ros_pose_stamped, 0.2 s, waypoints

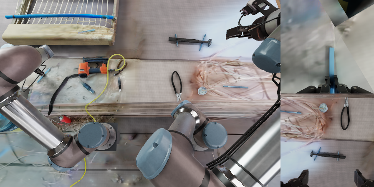R 380 -334 500, 48 3 -88, -3 100 1, 88. L 441 792 -3, 0 0 -100, 51 86 0, 9. Camera -35 57 999, 32 1 -95, 1 -100 0
right_pose: {position: {x: 0.3800, y: -0.3337, z: 0.4998}, orientation: {x: -0.012, y: 0.968, z: 0.011, w: 0.249}}
right_gripper: {position: 0.0876}
left_pose: {position: {x: 0.4410, y: 0.7919, z: -0.0027}, orientation: {x: -0.264, y: -0.965, z: 0.001, w: 0.002}}
left_gripper: {position: 0.0091}

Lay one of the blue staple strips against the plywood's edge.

left_pose: {position: {x: 0.4411, y: 0.7918, z: 0.0242}, orientation: {x: -0.265, y: -0.964, z: 0.000, w: 0.001}}
left_gripper: {position: 0.0005}
